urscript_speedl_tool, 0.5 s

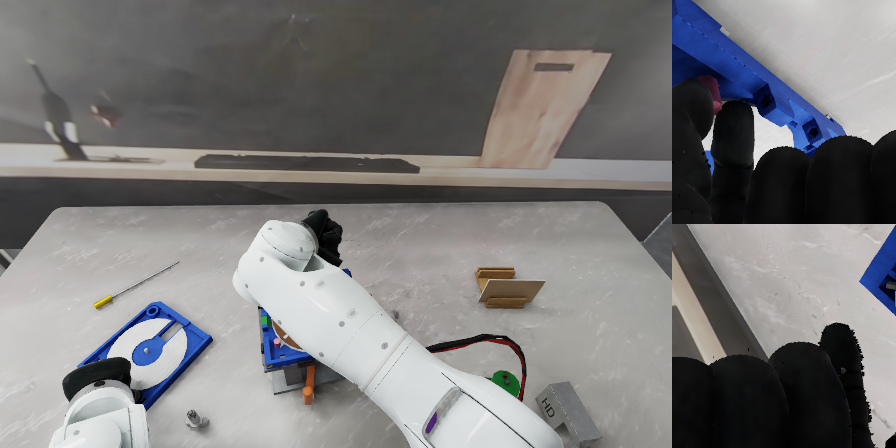R -2 549 456, 33 94 -4, -12 0 -99, 30, tips 0 -129 185, 11 -163 190, 2 -129 114, 45 -151 89, 21 -128 75. L -369 683 267, 14 97 20, -84 1 54, 8, tips -14 153 199, -16 158 187, -16 130 115, -2 131 104, 11 127 97. Camera 711, 0 70 72, 100 -1 0

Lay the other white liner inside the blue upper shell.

speedl(in_tool([0.000, 0.000, 0.000, 0.00, 0.00, 0.00]), a=5) # right
rq_move(170) # right
set_thumb([0.000, 0.000, 0.000]) # right
set_index([0.000, 0.000, 0.000]) # right
set_middle([0.000, 0.000, 0.000]) # right
set_ring([0.000, 0.000, 0.000]) # right
set_little([0.000, 0.000, 0.000]) # right
speedl(in_tool([0.001, -0.001, 0.006, 0.00, 0.00, 0.00]), a=5) # left
rq_move(255) # left
set_thumb([0.000, 0.000, 0.000]) # left
set_index([0.000, 0.000, 0.000]) # left
set_middle([0.000, 0.000, 0.000]) # left
set_ring([0.000, 0.000, 0.000]) # left
set_little([0.000, 0.000, 0.000]) # left
